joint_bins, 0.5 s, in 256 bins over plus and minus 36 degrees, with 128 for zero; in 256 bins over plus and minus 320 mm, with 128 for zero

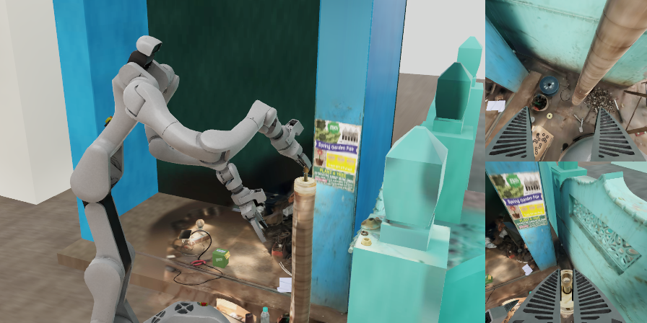R joints 7 -30 -59 -105 88 -59 -33, 613 117 1157, 49 51 -70, 72 -70 0, 20. L joints 68 0 0 -103 0 55 -1, 442 235 772, 49 0 -87, 0 -100 -1, 119. Base. Camera 536 -1852 1885, -9 94 -34, 100 9 0

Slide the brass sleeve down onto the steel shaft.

130 126 120 129 126 135 131 31 128 128 128 128 128 128 128 253 128 128 128
